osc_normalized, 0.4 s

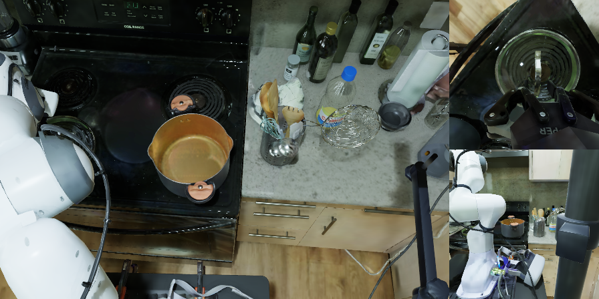R 565 336 81, -3 -1 -100, 74 67 -2, 45. Camera 16 -182 1098, 45 0 -89, 0 -100 0

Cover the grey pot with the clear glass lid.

[0.001, -0.002, -0.049, -0.004, -0.006, -0.002, 0.88]
